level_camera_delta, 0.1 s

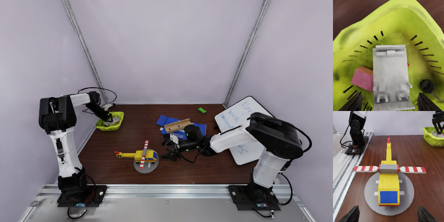R -21 542 341, -94 34 -1, -1 1 100, 74. L -448 584 635, 19 94 27, 83 0 -56, 71. Camera 651, 0 63 78, 100 1 0

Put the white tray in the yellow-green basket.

R500500500500500500499 L502461482500501500501
